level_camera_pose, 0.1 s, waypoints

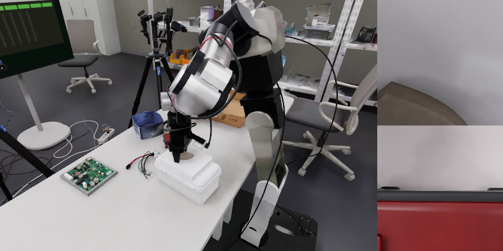R -69 710 1185, -29 95 10, 32 0 95, 88. L -35 594 735, 1 100 -1, -35 0 -93, 67. Camera 745, 0 53 85, 100 0 0
R483677546471595510532500595088 L491648434501600499465500407067

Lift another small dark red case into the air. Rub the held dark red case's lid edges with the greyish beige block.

R483678546471595510532500595033 L491648434501600500464500407011
